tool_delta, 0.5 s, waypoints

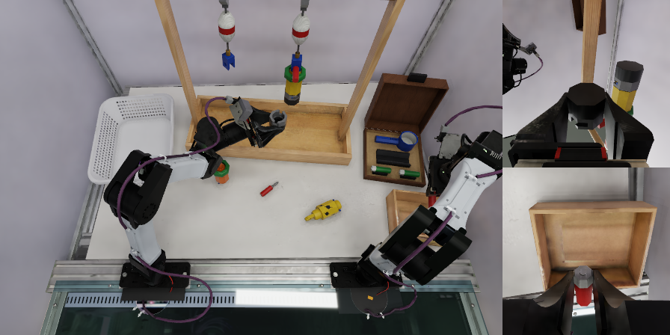R 485 792 373, 10 92 37, 99 -6 -14, 18. L 53 705 551, 92 -20 33, -34 1 94, 47. Camera 948, -2 87 50, 100 2 0

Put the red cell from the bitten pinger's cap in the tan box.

R453524595502483504485 L500500500500500500486
